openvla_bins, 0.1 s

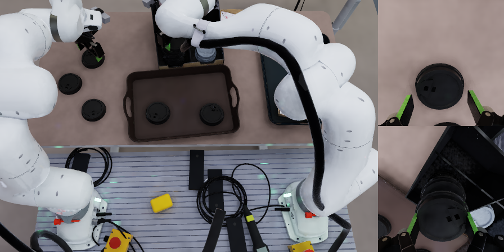R -50 -308 1138, -1 37 93, 68 -67 28, 75. L -384 -281 1223, -1 38 92, 81 54 -21, 87. Camera 1066, 1 -37 -93

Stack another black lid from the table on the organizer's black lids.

126 128 132 128 128 127 190 128 131 133 128 128 128 255
